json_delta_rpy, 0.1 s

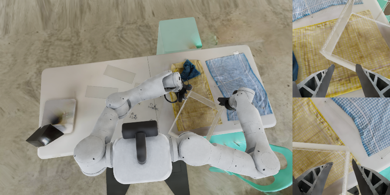R 251 -534 162, 14 -4 -99, -51 -86 -4, 41. L 346 -306 153, -8 -49 -87, -98 17 0, 42. Camera -31 -19 1291, 32 -2 -95, -9 -100 -1

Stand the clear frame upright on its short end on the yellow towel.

{"right": {"position": {"x": -1.4, "y": -1.5, "z": -3.8}, "rotation": {"roll": 0.5, "pitch": 1.0, "yaw": -0.5}}, "left": {"position": {"x": 0.2, "y": 0.6, "z": 0.2}, "grip": 0.50}}
